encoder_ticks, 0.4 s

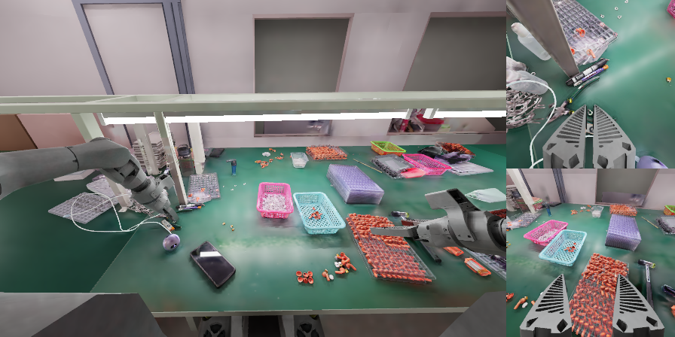R joints -129 -42 57 -137 51 -65 22, 166 -420 131, 71 18 -68, 25 -97 0, 118. L joints 8 69 87 -87 -71 59 -15, 332 381 17, 31 -15 -94, -43 -90 0, 15. Base. Camera -242 24 570, 88 0 -47, 0 -100 -1
578,1567,2693,487,2631,1313,2302,118,2143,2835,3034,1061,1242,2721,1873,15,0,0,2048

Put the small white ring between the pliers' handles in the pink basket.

578,1567,2693,487,2631,1313,2302,118,2140,2843,3033,1049,1239,2726,1876,21,0,0,2048
